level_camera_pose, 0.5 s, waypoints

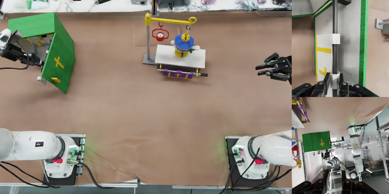R 471 679 345, -97 21 -10, 7 -14 -99, 24. L -574 818 461, 58 81 -4, 81 -58 -8, 18. Camera 1051, -2 95 32, 100 2 0
R618670336403521490507486401024 L356705365558581496581442492018

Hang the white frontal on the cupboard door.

L357704373558581495581441493000
